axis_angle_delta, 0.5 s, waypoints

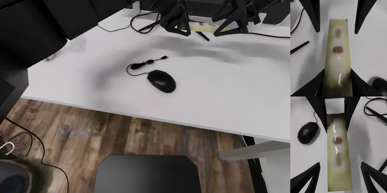R 614 -198 152, 12 63 -76, 98 -18 0, 74. L 622 -110 134, -9 -76 -65, -99 12 0, 40. Base. Camera 219 25 388, 50 -1 -87, 1 -100 1

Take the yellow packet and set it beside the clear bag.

right position: -0.1 -1.1 0.9; rotation: -0.04 -0.05 -1.00 3.7; gripper: 7.5
left position: 1.1 7.6 -0.2; rotation: 0.36 0.05 0.93 1.5; gripper: 2.9
base: 0.0 0.0 -0.1
